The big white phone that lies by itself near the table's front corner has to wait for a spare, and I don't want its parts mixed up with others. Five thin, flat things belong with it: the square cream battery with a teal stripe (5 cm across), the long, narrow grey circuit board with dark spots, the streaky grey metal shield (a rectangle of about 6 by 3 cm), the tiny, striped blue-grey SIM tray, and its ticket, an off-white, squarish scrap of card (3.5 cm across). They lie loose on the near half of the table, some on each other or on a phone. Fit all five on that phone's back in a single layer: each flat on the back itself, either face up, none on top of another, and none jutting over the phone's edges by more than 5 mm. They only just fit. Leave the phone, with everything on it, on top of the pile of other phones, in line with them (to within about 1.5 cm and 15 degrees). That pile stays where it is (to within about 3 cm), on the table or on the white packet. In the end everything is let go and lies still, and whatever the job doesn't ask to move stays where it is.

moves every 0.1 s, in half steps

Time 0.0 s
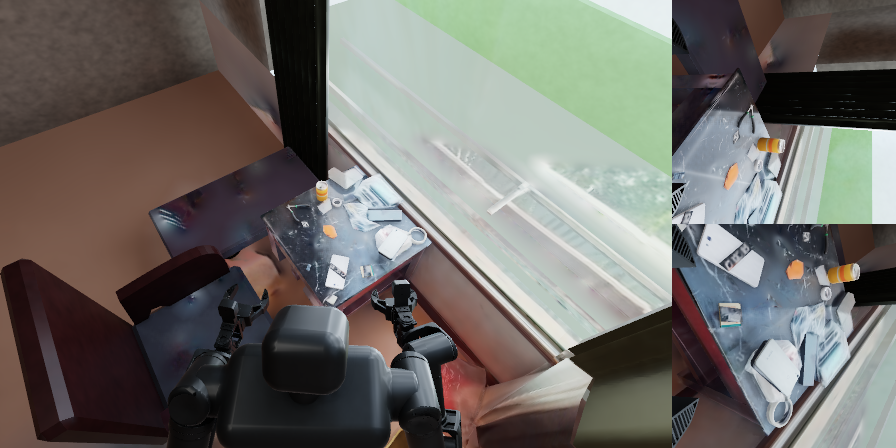C557 R549782368494560580600497509095e565768249 L433780371518527595598496482095e413757228

L513504513494502502494
L526510524488502503494
L541506541486504505485e459542575
L550510551482506507487e457552599
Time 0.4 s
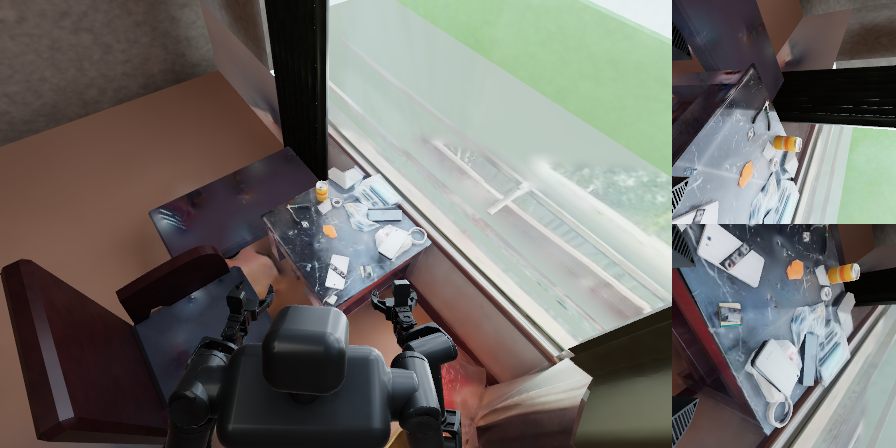C557 R549782368494560580600497509095e565768249 L439784376518538591598497482085e410763237

L545504547486508507491
L545504547486508505485
L548516549482506505488
L548514553482506505490e514538617
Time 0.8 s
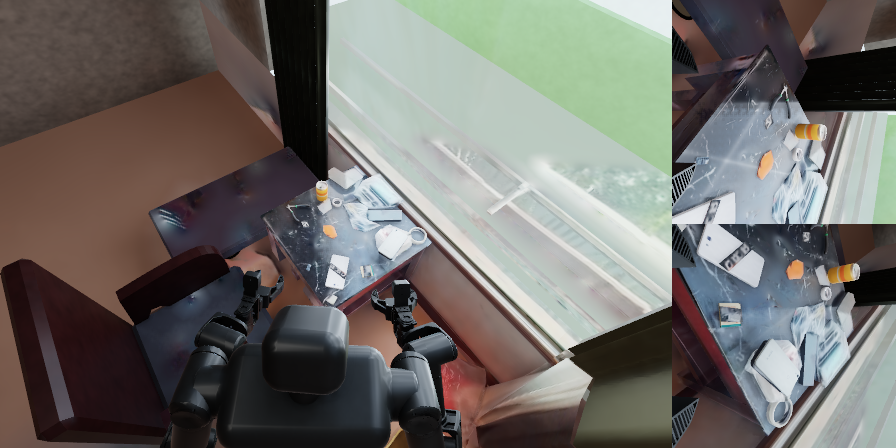C557 R549782368494560580600497509095e565768249 L446788384520549585597499478072e410772255

L548520553482506505485e514528615
L544524553484506507488
L546526549484504505491
L545530547482504505486
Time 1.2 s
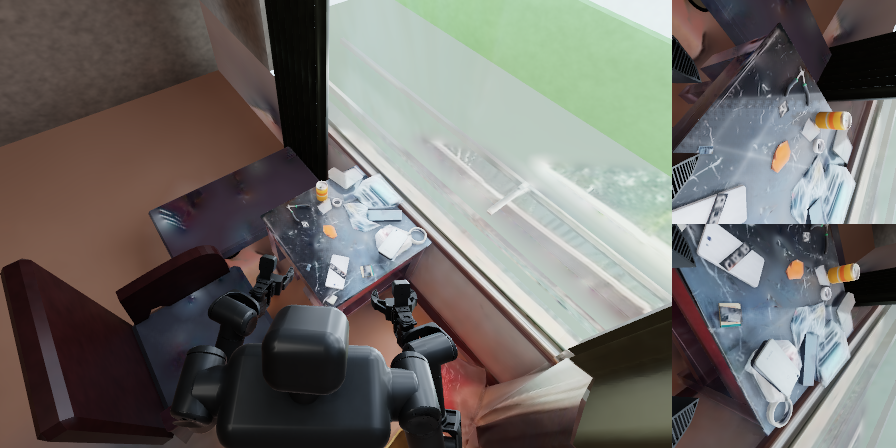C557 R549782368494560580600497509095e565768249 L456794394521562576597500474057e415776278

L545536547482506505489e523496595
L543534545482506505492e514490589
L535542542482504507488
L539544541484504507490
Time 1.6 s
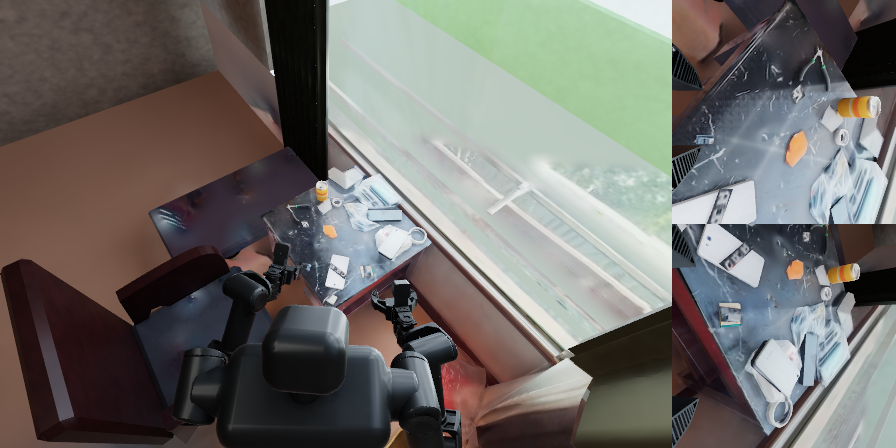C557 R549782368494560580600497509095e565768249 L464803402520572567596500471044e420774295

L541546537484506505492
L535548536486504505489e505478564
L532554534486504505491e498476562
L524558530486504507493
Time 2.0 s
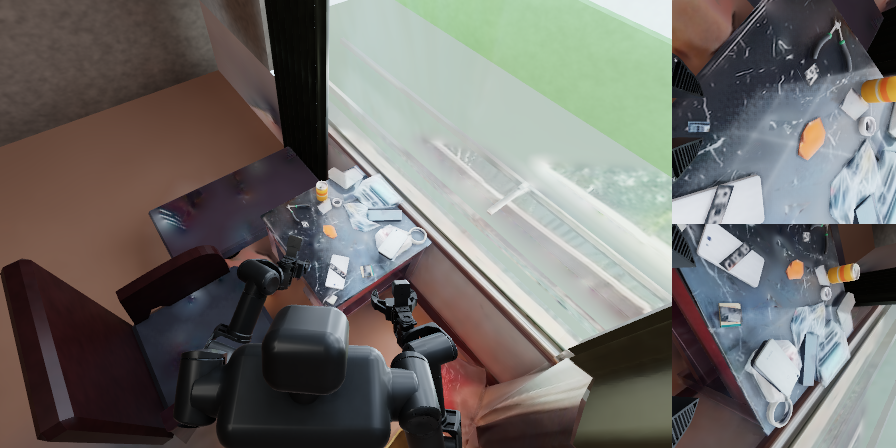C557 R549782368494560580600497509095e565768249 L472813409520579558595500468032e423771307

L522556527488502505492
L523554520490502503494
L519548515492502503500e489478539
L515538513494502502500e482478535
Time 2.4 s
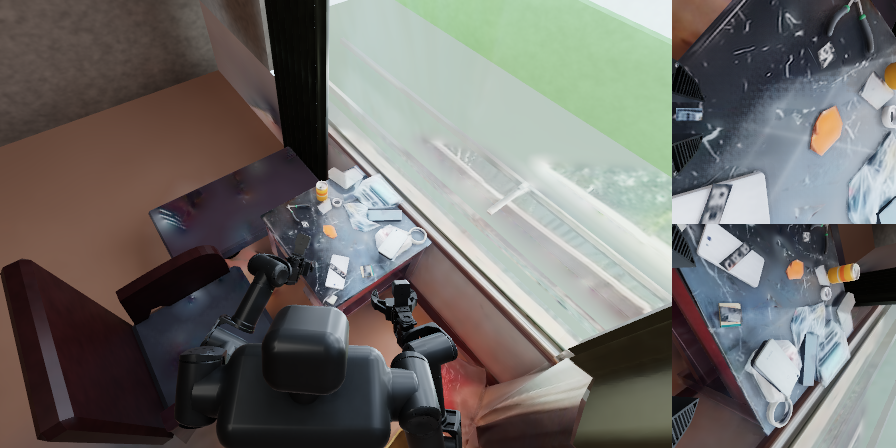C557 R549782368494560580600497509095e565768249 L477823413520583553594499467026e424767314

L497524510
L500520504
L502522502
L500524502e487490513
